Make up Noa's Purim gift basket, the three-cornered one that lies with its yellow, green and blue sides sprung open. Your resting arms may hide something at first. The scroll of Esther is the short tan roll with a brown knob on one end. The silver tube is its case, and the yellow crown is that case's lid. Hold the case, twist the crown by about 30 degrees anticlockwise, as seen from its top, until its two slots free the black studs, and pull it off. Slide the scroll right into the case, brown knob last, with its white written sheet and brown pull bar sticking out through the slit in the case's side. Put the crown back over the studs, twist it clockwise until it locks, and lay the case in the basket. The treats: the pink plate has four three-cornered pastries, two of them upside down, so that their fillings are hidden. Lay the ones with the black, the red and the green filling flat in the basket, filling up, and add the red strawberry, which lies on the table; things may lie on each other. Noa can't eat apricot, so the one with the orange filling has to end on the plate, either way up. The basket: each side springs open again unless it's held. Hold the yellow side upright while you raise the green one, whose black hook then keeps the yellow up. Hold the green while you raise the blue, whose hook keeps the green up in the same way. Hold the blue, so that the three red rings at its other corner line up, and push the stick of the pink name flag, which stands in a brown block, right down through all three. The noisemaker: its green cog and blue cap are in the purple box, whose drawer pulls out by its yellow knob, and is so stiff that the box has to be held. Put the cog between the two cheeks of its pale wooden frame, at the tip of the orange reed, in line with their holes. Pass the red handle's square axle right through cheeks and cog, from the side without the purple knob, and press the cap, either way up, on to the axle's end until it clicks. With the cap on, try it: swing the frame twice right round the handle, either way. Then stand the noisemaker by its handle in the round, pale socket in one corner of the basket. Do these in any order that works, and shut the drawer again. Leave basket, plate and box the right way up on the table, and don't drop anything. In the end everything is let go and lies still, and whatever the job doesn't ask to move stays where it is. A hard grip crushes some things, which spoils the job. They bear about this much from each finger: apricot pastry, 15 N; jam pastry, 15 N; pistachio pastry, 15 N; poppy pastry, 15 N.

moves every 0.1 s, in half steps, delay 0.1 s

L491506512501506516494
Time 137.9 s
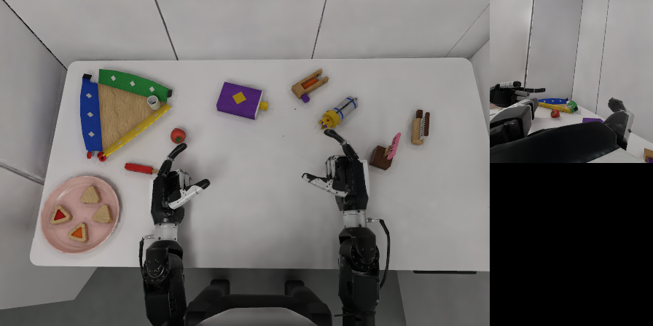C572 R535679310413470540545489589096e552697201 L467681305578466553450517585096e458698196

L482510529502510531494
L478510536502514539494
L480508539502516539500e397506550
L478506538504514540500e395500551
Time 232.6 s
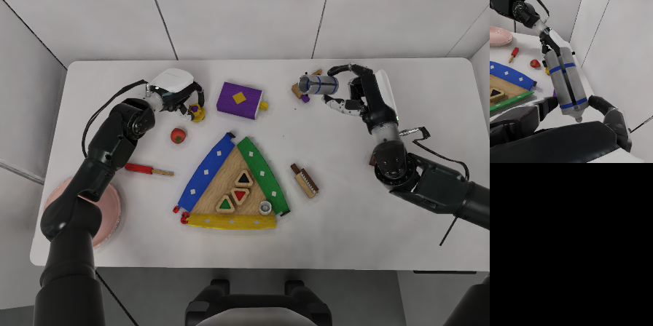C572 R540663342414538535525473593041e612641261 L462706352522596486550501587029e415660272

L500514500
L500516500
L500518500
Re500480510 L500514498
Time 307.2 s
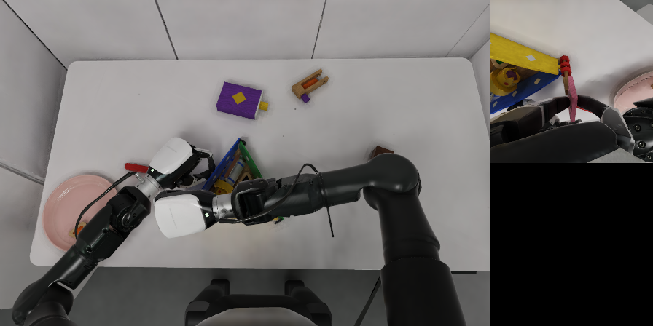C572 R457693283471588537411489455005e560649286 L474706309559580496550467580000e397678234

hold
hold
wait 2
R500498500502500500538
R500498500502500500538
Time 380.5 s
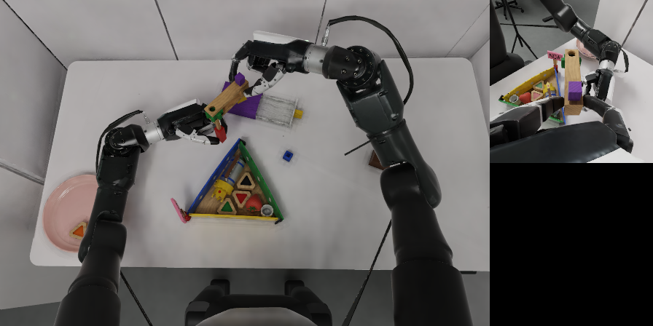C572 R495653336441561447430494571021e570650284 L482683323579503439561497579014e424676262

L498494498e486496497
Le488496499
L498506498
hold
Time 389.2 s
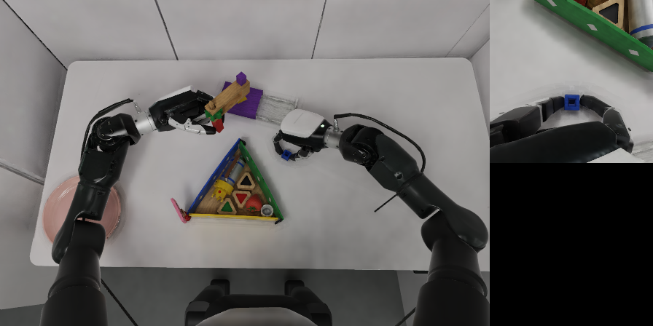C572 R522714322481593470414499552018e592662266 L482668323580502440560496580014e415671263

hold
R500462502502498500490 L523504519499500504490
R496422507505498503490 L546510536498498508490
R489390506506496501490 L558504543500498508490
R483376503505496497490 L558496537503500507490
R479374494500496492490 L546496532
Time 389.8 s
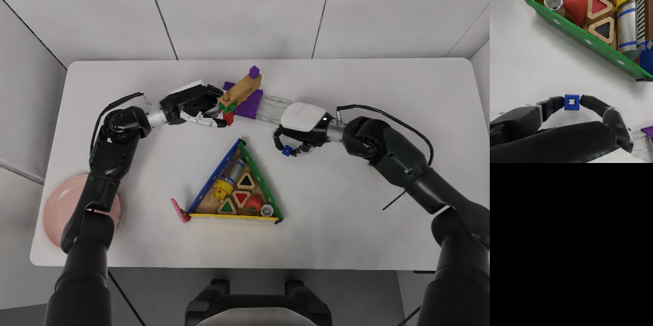C572 R522701321483594470413500550018e594657267 L488671329581506441559501581014e419669267

R480376490496496489490 L537498530501500504490
R477374491500494490490 L523498519
R475370493504492491490 L511494508
R470370496504494493490 L504494503
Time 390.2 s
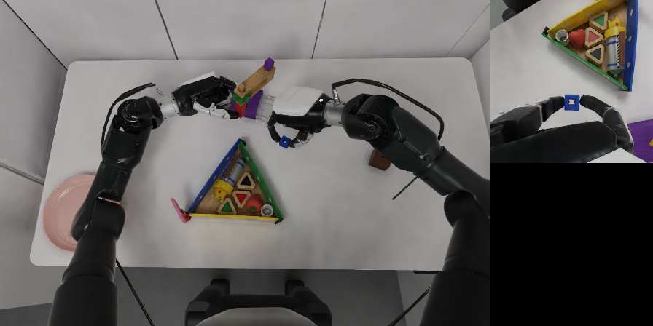C572 R518680318491593466413509548018e595646274 L493671333580508441559502581014e425666272

R465372501503494496490
R460378514504498501490 L502496500
R458382526505504505490
R450392534506508511490e464430533
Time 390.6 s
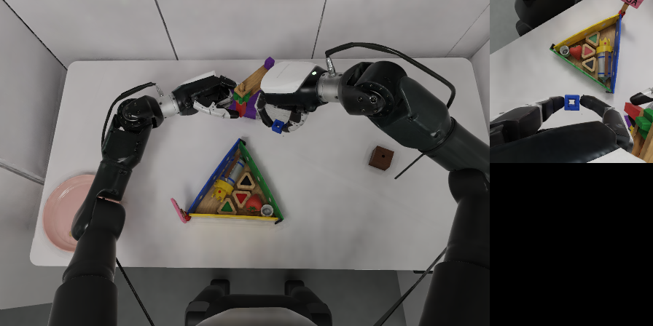C572 R512658319494594466412512547018e591632282 L494671333580508441559502581014e425666272

R446400542507510516490e463436529
R447412546507512516490
R448424544503512515490
R456444536503508515490
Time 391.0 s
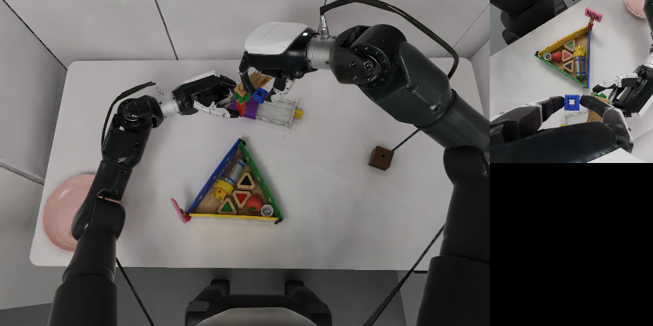C572 R503641327484594470415502553018e584622287 L494671334581508441559502581014e425666272

R465460531503508513490
R475488521500506508490
R483508513499504506490
R486510509
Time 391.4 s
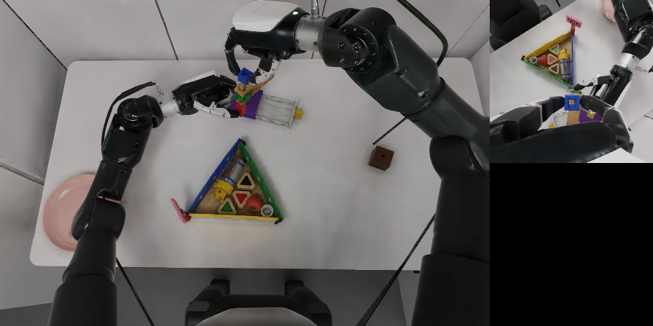C572 R497635332476593472418496557018e579620289 L494671334581508441559502581014e425666272

R490510510499504504490
R492504507
R495502503
hold
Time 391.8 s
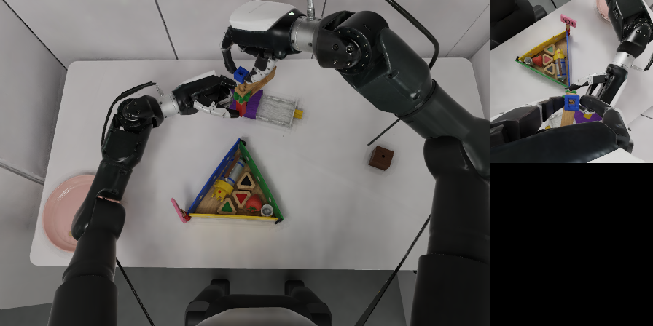C572 R496637333474593472419495558018e578622290 L494671334581508441559502581014e425666272

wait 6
R502504498508496502490
R507510497514494501490
R508516491516494499490
R509510496513496499490
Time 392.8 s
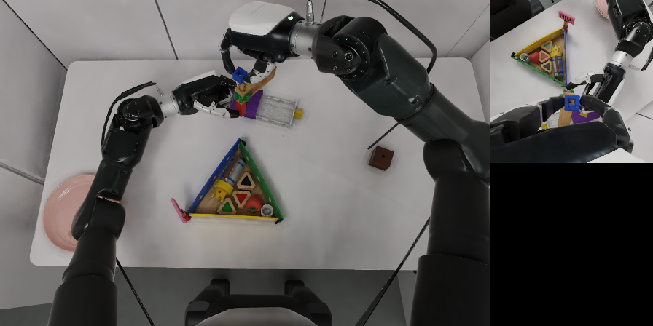C572 R496638334473594478418490557018e578624289 L494671334581508441559502581014e425666272

R505506495
R503502496
hold
hold
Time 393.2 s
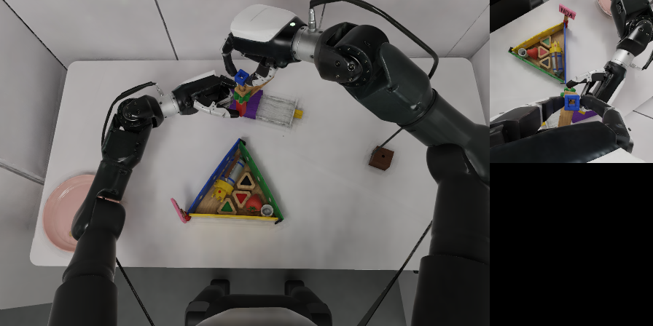C572 R496639333474595481417488555018e580625288 L494671334581508441559502581014e425666272

hold
hold
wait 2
R498508500
R498514500
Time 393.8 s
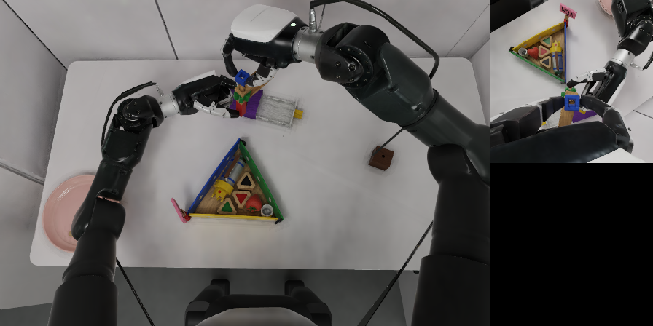C572 R496639333474595481417488555018e580625288 L494671334581508441559502581014e425666272

R496518499498500502490
R496514497
R496514499
R494516499
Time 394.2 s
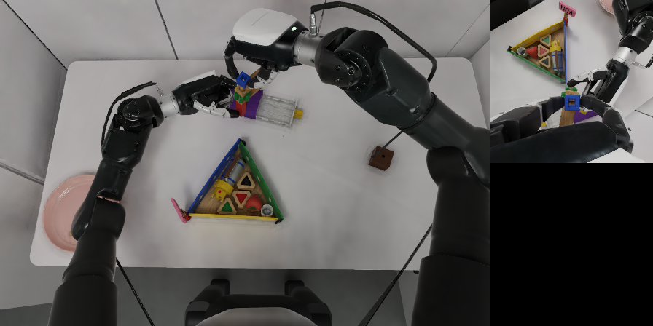C572 R497641333474595481418488556018e581627288 L494671334581508441559502581014e425666272

R494514499
R496508499
R496504499
hold
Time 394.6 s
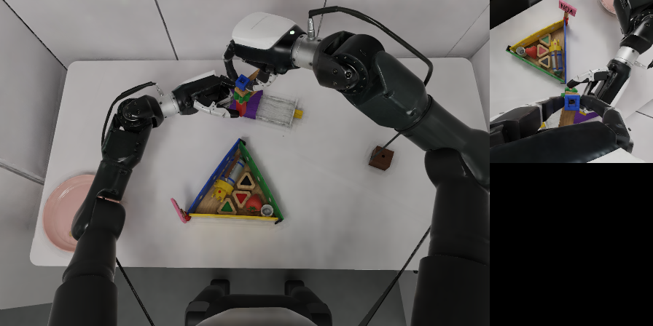C572 R496643333474595481418488555018e581628288 L494671334581508441559502581014e425666272

hold
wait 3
R498506498
R498512498
R500512498
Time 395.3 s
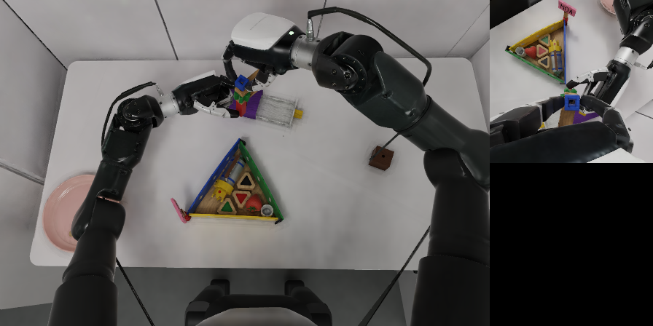C572 R496644333473594481418488555018e580628288 L494671334581509441559502581014e425666272

R498514498
R498512498
R498516500
R498518500
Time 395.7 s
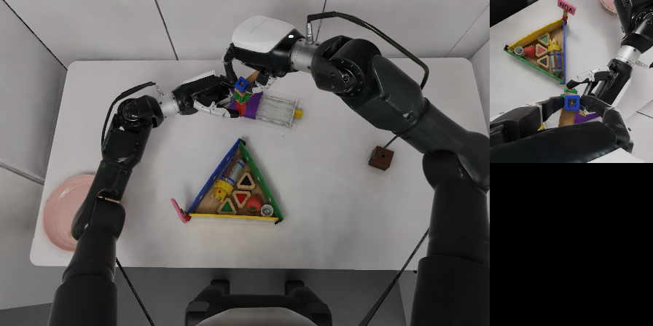C572 R496646333473594481418488556018e580630287 L494671334581509441559502581014e425666272

R498516498
R499512496
R499508496
R498506498
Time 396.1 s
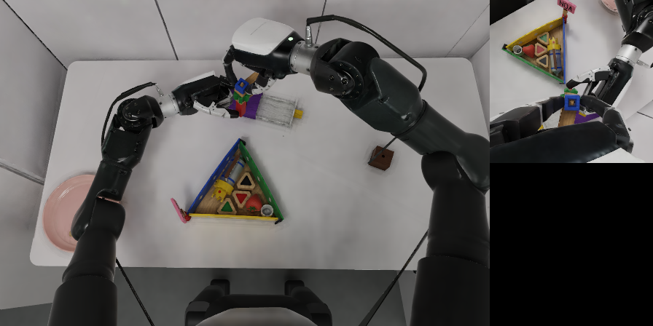C572 R496647334473594481418488555018e580631287 L494672334581509442559502581014e425666272

R498506498
R499508496
R499506496
R498506498
R500504498
R498504498
hold
hold
R498504500
R498506500
R498506498
R500506498
R500506498
R500504498
R500504498
R502504500
R502504500
R500504498
R500504498
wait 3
R500502500500500500529
R500502500500500500529
